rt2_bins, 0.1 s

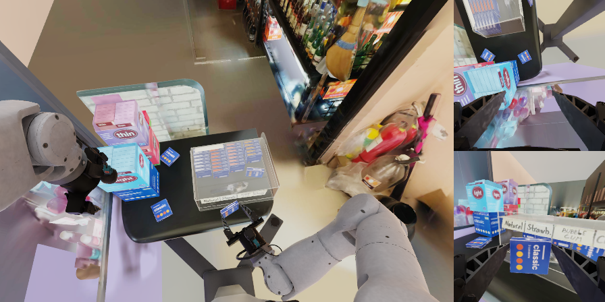R 294 -32 103, 90 43 -8, 43 -90 4, 68. L 321 294 353, 4 8 -100, -99 10 -3, 82. Camera 115 6 868, 48 -6 -88, -12 -99 0

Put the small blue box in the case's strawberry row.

0 130 124 129 133 121 120 53 128 128 128 128 128 128 1
